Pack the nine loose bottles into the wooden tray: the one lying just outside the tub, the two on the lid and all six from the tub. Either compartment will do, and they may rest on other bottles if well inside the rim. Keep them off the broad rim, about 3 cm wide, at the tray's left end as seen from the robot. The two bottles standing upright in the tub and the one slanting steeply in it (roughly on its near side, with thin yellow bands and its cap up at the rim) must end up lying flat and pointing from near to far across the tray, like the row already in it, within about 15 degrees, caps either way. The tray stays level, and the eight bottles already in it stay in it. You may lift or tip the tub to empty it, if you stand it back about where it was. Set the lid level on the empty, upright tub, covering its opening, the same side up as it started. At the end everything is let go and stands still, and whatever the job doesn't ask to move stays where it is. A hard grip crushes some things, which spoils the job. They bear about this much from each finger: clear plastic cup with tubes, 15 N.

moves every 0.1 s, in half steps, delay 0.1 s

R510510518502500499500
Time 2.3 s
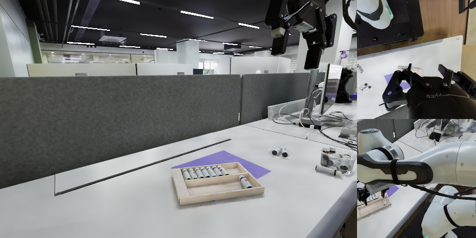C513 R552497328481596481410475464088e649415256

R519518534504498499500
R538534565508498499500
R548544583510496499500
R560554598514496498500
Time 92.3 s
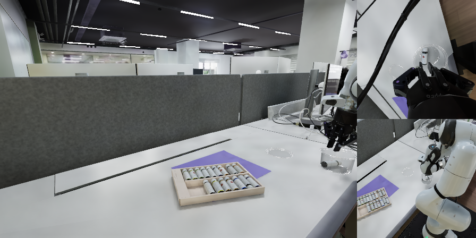C513 R659576415497598520513520403024e661427331

R506556506
R502544508
R501528502
R501520502
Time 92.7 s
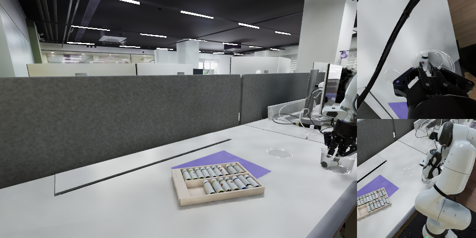C513 R660587416496598520515520403024e664434338

R502514499
R503514501
R500514500
R498514501
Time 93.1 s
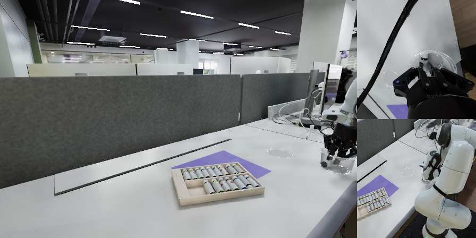C513 R661590415496598520515521403024e663436340

R500508500
R501504502
hold
hold
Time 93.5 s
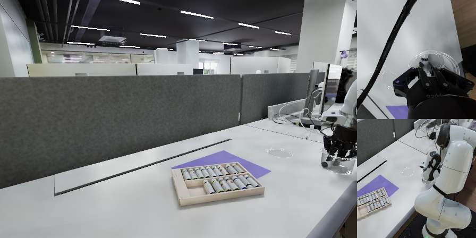C513 R661590415496598520515521403024e663437341

hold
hold
R501504502500500500475
R501506502500500500475
R500504500500500500477
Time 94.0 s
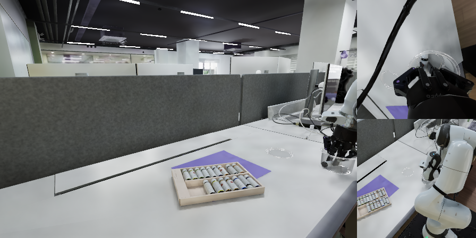C513 R661591416496598520515521403022e663437341

R500504500500500500477
R499504498500500500477
R499502498
R499480498
R499460496
R502432493
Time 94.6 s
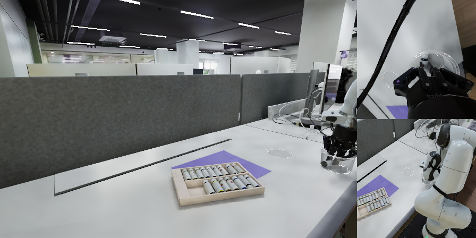C513 R660588416497598521515521403022e663434338

R501424489
R487422485498504501490
R475422483498506501490
R432442474496518501490
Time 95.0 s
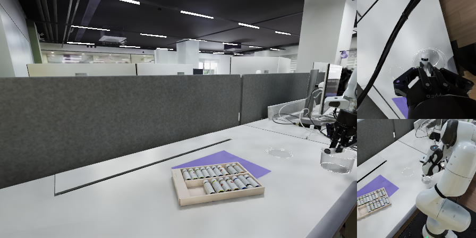C513 R660574415497598521513521403022e661426330

R400466465495530504490
R370492463495536504490
R372500468494538502490
R377504467494538502490
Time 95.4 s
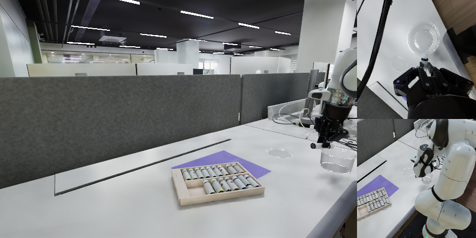C513 R635568408499599517488517402022e645417327

R375506465496538501490
R379504464496538501490
R376502467496538501490
R377504467494538502490
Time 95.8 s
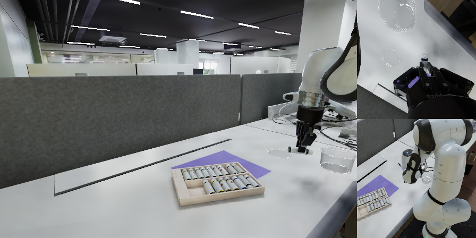C513 R608569400502599514460513409022e630415329

R379504466494538502490
R376504467494540502490
R374504470494540502490e435504500
R374506468494538502490e435508502
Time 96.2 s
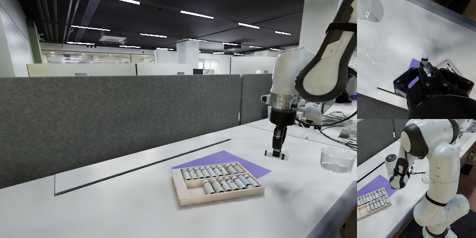C513 R582570394503600509436509424022e618416329

R373506466494538502490
R376506469494538502490
R377506471495538504490
R374506468495538504490
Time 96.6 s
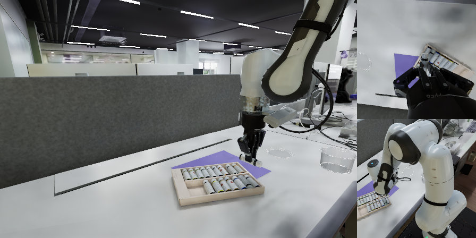C513 R556571387503600505417505445022e606419330

R373506466494538502490
R371506467494538502490
R372506468494538502490
R389522471494534502490
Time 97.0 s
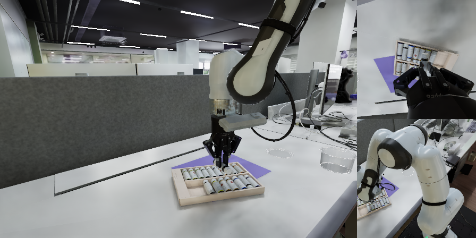C513 R532572380501600502406502467022e596423331

R404536477494530502490
R446548488496518501490
R475548495498506501490
R499524503
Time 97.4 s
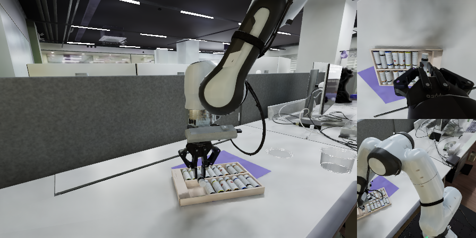C513 R516581376501600498401500484022e586431334

R499506503e492502494
R500494500e494494489
R499496496
hold
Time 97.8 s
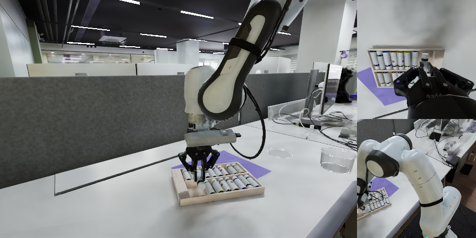C513 R516582376500600498401500484022e584433335

hold
hold
hold
hold
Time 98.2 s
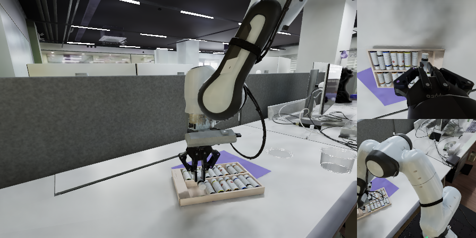C513 R516582376500600498401500484022e584433335

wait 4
R501506497
R501514496498498501490
R499522496
R498526501
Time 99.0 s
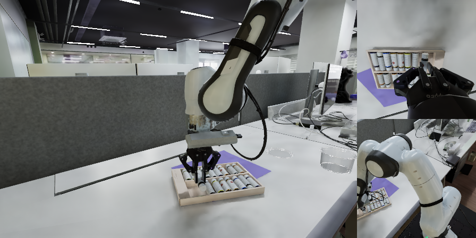C513 R516584375500600497401500483022e584433335

R499524504
R501522504
R508522506
R516522505
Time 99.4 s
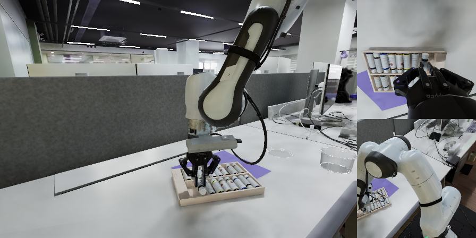C513 R516587375500600497401499483022e583435336

R516516503
R504504501
hold
hold
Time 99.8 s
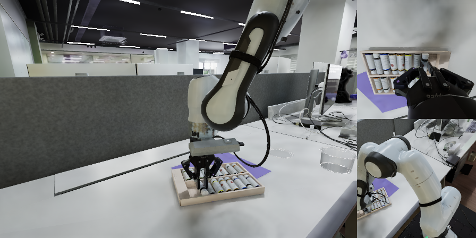C513 R518589376500600497401499483022e583436337

R503502501501500497514
R503500501501500497507
R501480502500500500507
R499458503
